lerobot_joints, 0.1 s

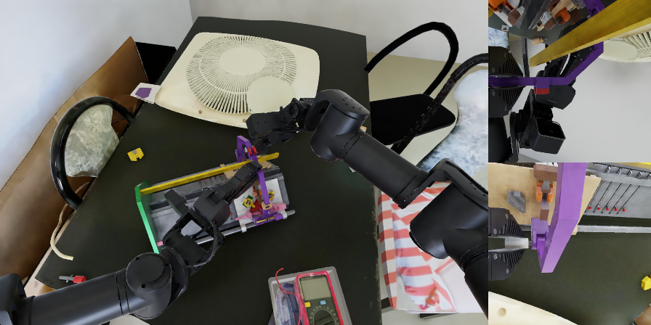R joints -68 -18 63 -57 7 14 65, 660 -16 85, 26 42 -87, 91 18 36, 14. L joints -65 56 -98 -122 154 -25 -19, 509 3 194, 66 -75 0, -1 0 100, 12. Camera 142 78 750, 57 -8 -82, -13 -99 0
{"right_j1.pos": -68.3, "right_j2.pos": -18.3, "right_j3.pos": 63.1, "right_j4.pos": -57.2, "right_j5.pos": 7.1, "right_j6.pos": 14.3, "right_j7.pos": 64.7, "right_grip.pos": 13, "left_j1.pos": -64.6, "left_j2.pos": 56.2, "left_j3.pos": -98.1, "left_j4.pos": -121.9, "left_j5.pos": 154.1, "left_j6.pos": -25.3, "left_j7.pos": -19.4, "left_grip.pos": 11}

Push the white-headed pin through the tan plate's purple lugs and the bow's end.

{"right_j1.pos": -68.2, "right_j2.pos": -17.9, "right_j3.pos": 63.0, "right_j4.pos": -57.4, "right_j5.pos": 7.0, "right_j6.pos": 14.5, "right_j7.pos": 64.6, "right_grip.pos": 0, "left_j1.pos": -64.6, "left_j2.pos": 56.2, "left_j3.pos": -98.1, "left_j4.pos": -121.9, "left_j5.pos": 154.1, "left_j6.pos": -25.3, "left_j7.pos": -19.4, "left_grip.pos": 0}
